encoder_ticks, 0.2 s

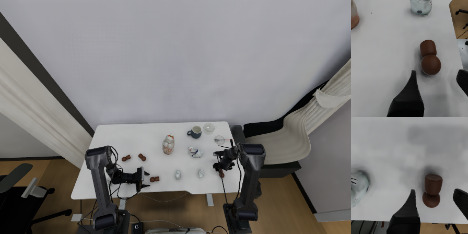R joints -7 125 -47 1 20 -10, 272 -333 48, -7 0 -100, 7 -100 -1, 63. L joints 13 142 -36 84 -48 16, 228 180 36, 7 -74 -67, -100 -10 1, 67. Camera -54 11 1057, 63 -3 -78, -5 -100 1
1967,3472,1510,2054,2273,1931,63,2194,3662,1640,3007,1506,2233,67

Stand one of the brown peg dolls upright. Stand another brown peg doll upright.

1967,3527,1510,2059,2198,1924,62,2141,3709,1619,2927,1475,2270,66
